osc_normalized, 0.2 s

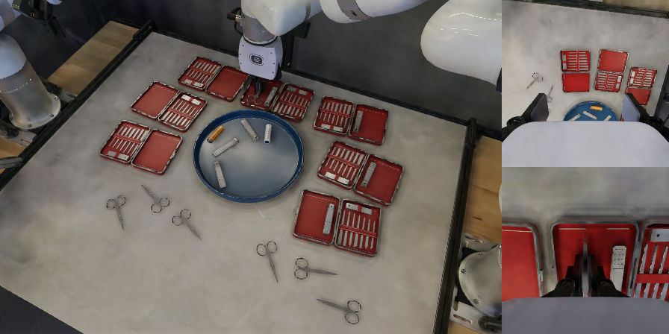R 292 53 18, 1 0 -100, 1 -100 0, 5. L 19 273 337, 8 9 -99, 99 7 8, 89. Camera -358 -215 703, 50 23 -83, 40 -91 -1

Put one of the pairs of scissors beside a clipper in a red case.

[0.000, 0.002, -0.004, 0.002, 0.003, -0.002, 0.54, 0.000, 0.000, 0.000, 0.000, 0.000, 0.000, -1.00]
